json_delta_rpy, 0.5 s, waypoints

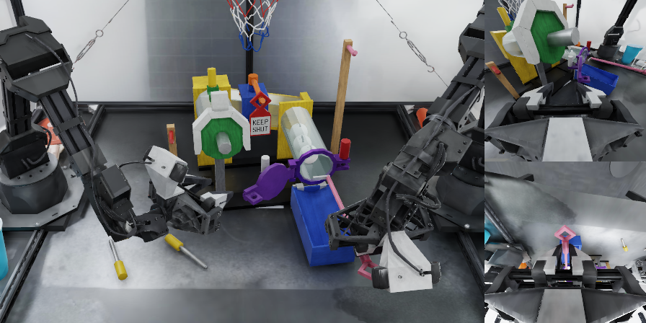R -250 -183 126, 33 4 -94, -14 99 -1, 14. L -93 64 130, 74 -65 -20, -66 -75 -1, 50. Camera -830 7 729, 81 1 -59, 1 -100 0

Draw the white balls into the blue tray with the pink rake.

{"right": {"position": {"x": -1.3, "y": 2.7, "z": 5.9}, "rotation": {"roll": 0.5, "pitch": 0.4, "yaw": -0.1}, "grip": 0.00}, "left": {"position": {"x": 0.0, "y": 0.1, "z": -0.1}, "grip": 0.65}}
